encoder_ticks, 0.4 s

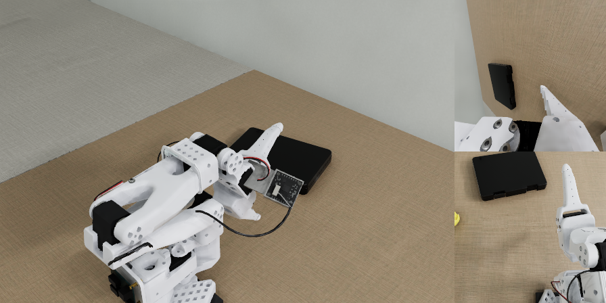R joints -3 -81 80 61 11, 143 9 54, 54 4 -84, -82 -19 -54, 110. Camera -273 -377 514, 56 61 -56, 73 -68 0
2010,1122,2955,2738,2175,110

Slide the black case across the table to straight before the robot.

1935,1399,2830,2581,2318,99
